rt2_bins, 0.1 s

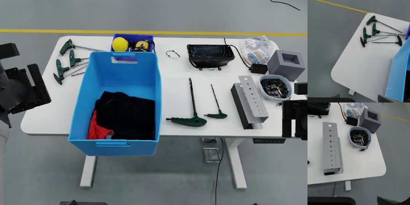R 246 -390 193, 69 -33 -64, -15 -93 33, 73. L 284 372 236, 70 30 -65, 40 -92 1, 72. Camera -26 38 685, 58 -1 -82, 2 -100 2

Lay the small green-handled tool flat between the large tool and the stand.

0 128 128 128 128 128 128 1 128 128 128 128 128 128 1
